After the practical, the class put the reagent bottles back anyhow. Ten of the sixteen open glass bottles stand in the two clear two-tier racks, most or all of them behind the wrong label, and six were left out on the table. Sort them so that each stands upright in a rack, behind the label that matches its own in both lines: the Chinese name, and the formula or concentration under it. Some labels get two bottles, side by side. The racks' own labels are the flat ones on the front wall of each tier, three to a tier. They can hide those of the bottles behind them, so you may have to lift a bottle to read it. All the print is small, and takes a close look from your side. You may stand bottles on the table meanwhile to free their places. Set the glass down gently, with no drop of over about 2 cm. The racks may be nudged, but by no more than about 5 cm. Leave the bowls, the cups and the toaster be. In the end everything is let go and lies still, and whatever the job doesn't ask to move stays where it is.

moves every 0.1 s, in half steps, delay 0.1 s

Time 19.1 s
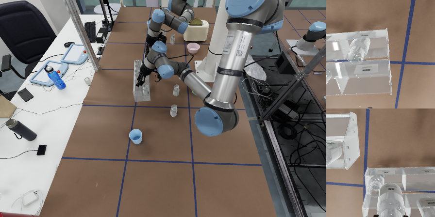C555 R466702510466594499504500400039 L455704443450587501497500400051

R487564330500494500490 L499494476
R473574377 L500496494
R472558437
R475542483
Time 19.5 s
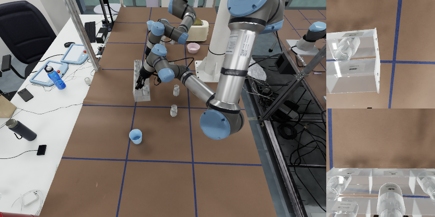C555 R465709488466594498507500400039 L455703438450587501497500400052

R484524503
R490510508
R492504510
R494504510
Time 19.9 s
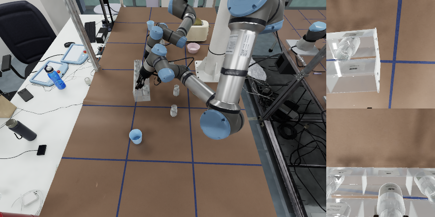C555 R463713486466594497508500400039 L455703438450587502496500400052

R496502506
hold
hold
hold
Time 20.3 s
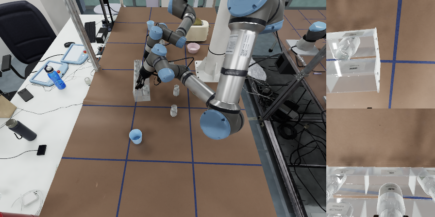C555 R463713487466594498507500400039 L455703438450587502496500400052

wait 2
R502526498
R502552498
R502572498
R504586500
R504586500
R504584502
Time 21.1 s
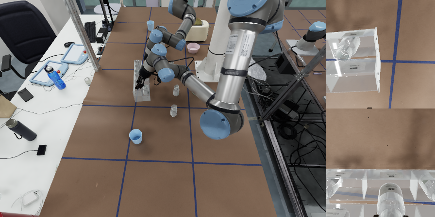C555 R462720487466594497507500400039 L455703438450587502496500400052

R504574502
R502564502
R502546502
R502530500
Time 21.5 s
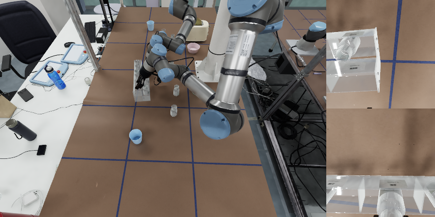C555 R462728487466594497507500400039 L455703438450587502496500400052

R504518500500500500514
R504510498500500500512
R504506498500500500512
R504506498500500500512
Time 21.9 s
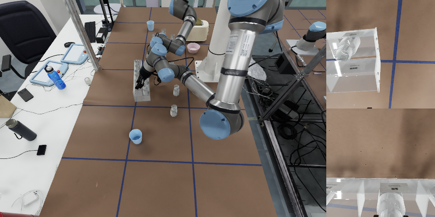C555 R462731487466594497507500400039 L455703438450587502496500400052

R502504500500500500508
hold
hold
hold
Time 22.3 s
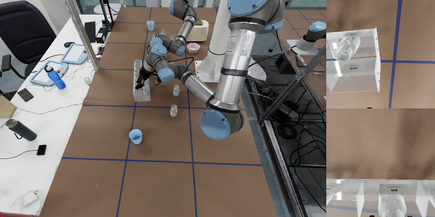C555 R463731487466594497507500400051 L455703438450587502496500400052

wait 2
R494456500 L500500498
R486412501 L500500494
R462362499 L500500494
R438326500 L500500496
R422326497
R410340497
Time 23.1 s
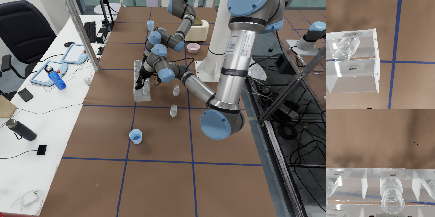C555 R459719487466594498507500400051 L455703438450587502496500400052

R434392499
R458440500
R478472501
R490490500
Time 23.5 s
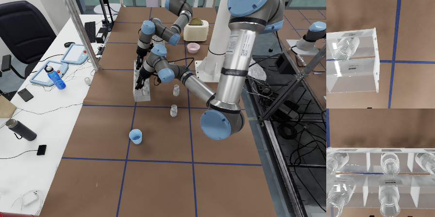C555 R451704487466594497507500400051 L455703438450587502496500400052

R494494500
R496496500
R496496500
R496496500
R498496500
R498496500
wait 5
R492526498
R480552497
R478574497
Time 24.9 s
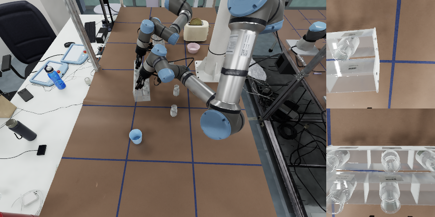C555 R450704487466594497507500400051 L455703438450587502496500400052

R478588497
R488578496
R498566498
R502544498
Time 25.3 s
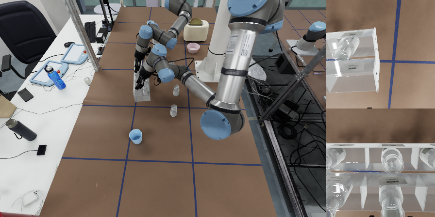C555 R447713487466594497507500400051 L455703438450587502496500400052

R504528498
R504516498
R504510498
R504508498500500498460
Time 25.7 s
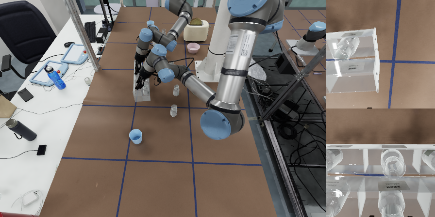C555 R447716487466594497507500400051 L455703438450587502496500400052

R504506498500500498460
R502504500500500500460
hold
R500500500500500500464
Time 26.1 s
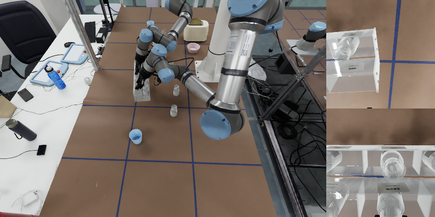C555 R447717486466594497507500400036 L455703438450587502496500400052

R500500500500500500464
R500462500500500500464
R500422500
R500372502
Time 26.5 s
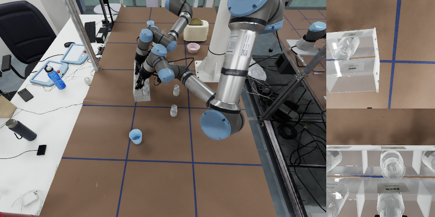C555 R448717486466594497507500400036 L455703438450587502496500400052

R496334504
R496330504
R496336502
R496388502
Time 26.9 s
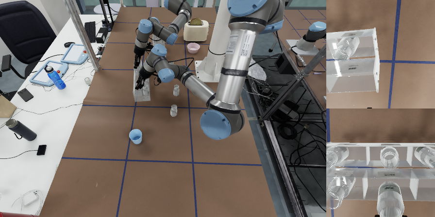C555 R448700486466594497507500400036 L455703438450587502496500400052

R496434502
R496468502
R496486504
R496492504
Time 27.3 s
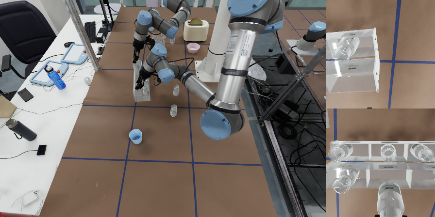C555 R448691486466594497507500400036 L455703438450587502496500400052

R496492502
R496494504
R496494504
R496496504
R496496502
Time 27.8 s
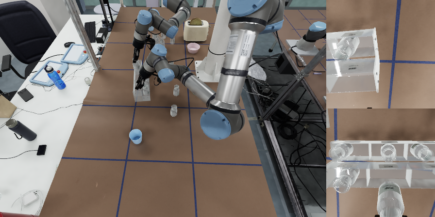C555 R448690486466594497507500400036 L455703438450587502496500400052

hold
hold
hold
hold
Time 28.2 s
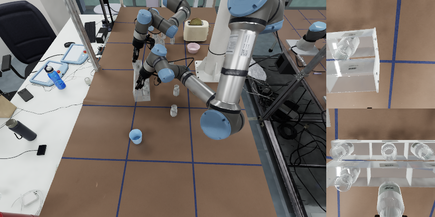C555 R447689486466594497507500400036 L455703438450587502496500400052

hold
R515500537
R529496573
R549494626500502500490 L510500540
R563492668500504500490 L521500579
R574488701500506500490 L537500635500496500500
R583486721500508500490 L549498678
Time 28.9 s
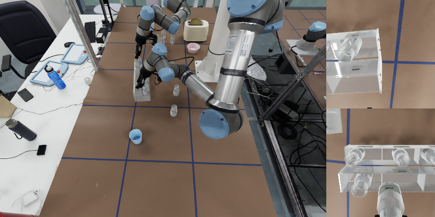C555 R452689499466594498507500400036 L456703441450587501497500400052

R585484729500508500490 L558498710500494500500
R587484729500508500490 L565496732500494500500
R587484727500506500490 L567496738500494500500
R585484725500506500490 L569496737
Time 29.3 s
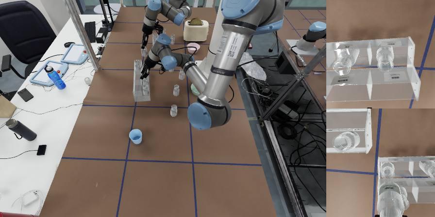C555 R462687525466594499504500400036 L462703465450587500499500400052

R585484723500506500490 L567498734500494500500
R585484721500506500490 L567498732
R585484721500508500490 L567496730500494500500
R585484721500508500490 L565496730500494500500
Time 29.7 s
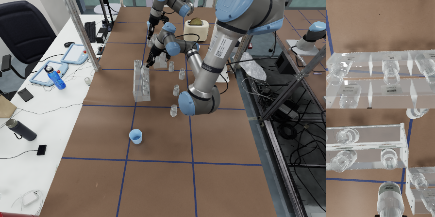C555 R472685552466594499501500400036 L470703493450587499501500400052

R585484719500508500490 L565496730500494500500
R582484717500506500490 L565496730500494500500
R578492703500506500490 L565496724
R573498689 L562496716500494500500
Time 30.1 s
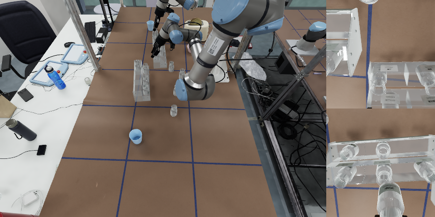C555 R481684578466594501498500400036 L477703521450587498504500400052

R558520646 L553496686
R544540606500504500490 L546496656
R524540555 L530498601
R509536518 L516498551
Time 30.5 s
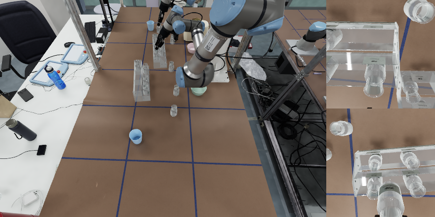C555 R488685597466594501496500400036 L484703544451587497506500400052

R502524498 L507498522
R500516494 L502498506
R500510494
R500506496
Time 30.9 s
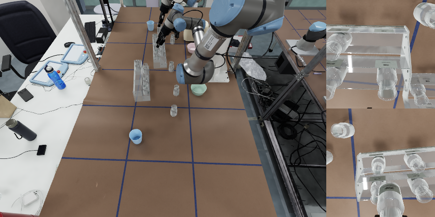C555 R489689599466594502495500400036 L485703548451587497506500400052

R500504496
hold
hold
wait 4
L488526498
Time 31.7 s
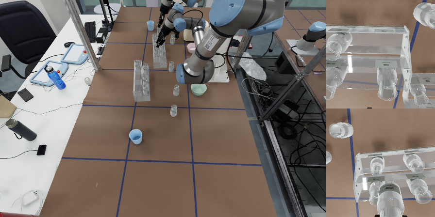C555 R489689598466594501495500400036 L485702548451587497506500400052

L474552497
L468574495
L466590491
L478580491
L490568492
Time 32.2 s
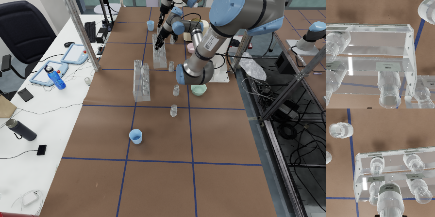C555 R489689598466594501495500400036 L483709549450587497506500400052

L496546494
L500530496
L500518496500500500460
L500512496500500500460
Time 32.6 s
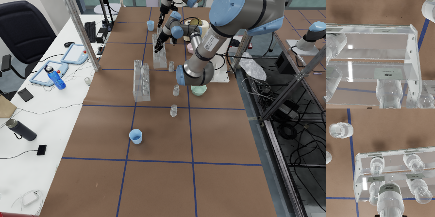C555 R489689598466594501495500400036 L482715548450587497506500400052

L500508496500500500460
L500508496
L500504496500500500461
L500504496498500500463
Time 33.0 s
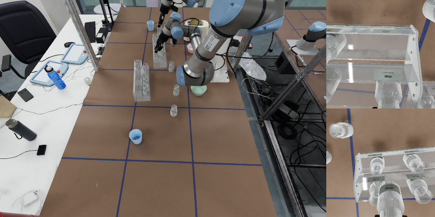C555 R489689598466594501495500400036 L481716548450587498506501400037

L502460496498500500463
L502416496498500500463
L502364494
L500320498
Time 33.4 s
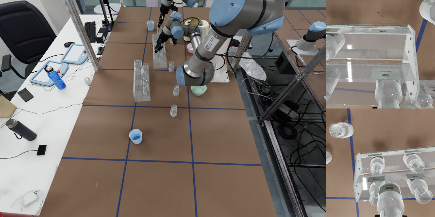C555 R489689598466594502495500400036 L482713547450587497506499400036

L497324480
L498342460
L501394410502504500490
L503438366502508500490
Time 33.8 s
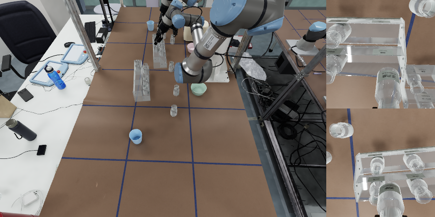C555 R489689598466594502495500400036 L482694545450587497506500400036

R496498454500492500490 L505474312500510500490
R490496408500486500490 L507496272500512500490
R482496345500478500490 L509500259500512500490
R478496297500474500490 L509498257500512500490
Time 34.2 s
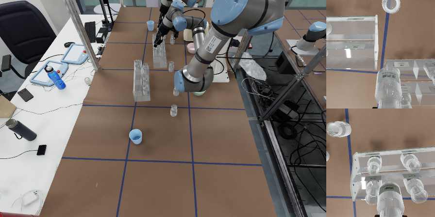C555 R489689594466594501498500400036 L482690526450587499502500400036

R475496263500470500490 L508494292500510500490
R472494243500468500490 L507492324500510500490
R474502253500468500490 L504492388500506500490
R477510267500470500490 L502492442
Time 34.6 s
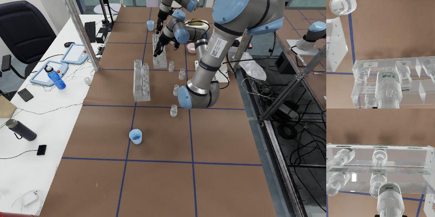C555 R485689568466594496510500400036 L483690500450587501497500400036

R483534321502478500490 L501494476
R489558368502484500490 L500494494
R495556428500492500490 L500494500
R499548476 L498494502
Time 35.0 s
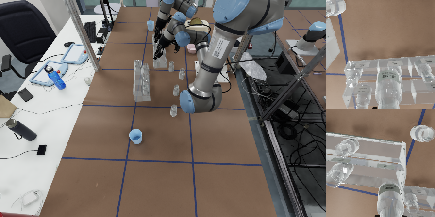C555 R483692545466594494520500402036 L483690494450587501496500400036

R502532496 L498494502
R502518506 L498494502
R502512506 L500496502
R502506502
